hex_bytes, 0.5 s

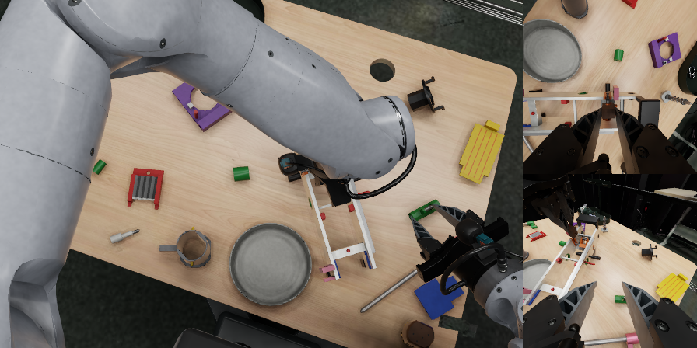R 253 809 176, -35 60 71, 88 -5 48, 38. L 88 805 259, -10 98 17, -28 -19 94, 19. Camera 937, 0 96 29, 100 0 0

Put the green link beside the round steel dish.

60F9818AA85241D88D8227FF7F680380A7FD7FBFFF
